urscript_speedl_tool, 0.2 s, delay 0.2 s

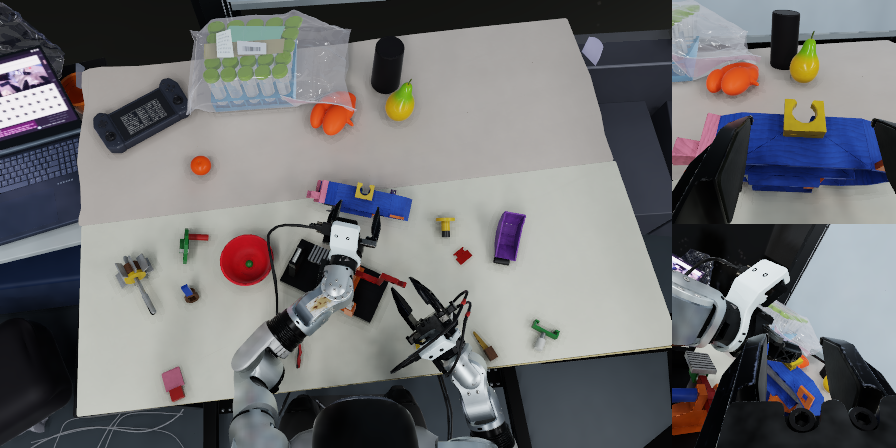R 110 827 202, -60 -19 78, 75 -49 45, 30. L 36 884 369, 25 11 96, 97 -6 -25, 65. Camera 1021, -1 93 36, 100 1 0

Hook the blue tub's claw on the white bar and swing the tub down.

speedl(in_tool([0.024, 0.023, 0.028, 0.05, 0.21, 1.56]), a=5) # right
rq_move(159) # right
speedl(in_tool([0.003, -0.003, -0.005, 0.01, 0.01, 0.01]), a=5) # left
rq_move(48) # left
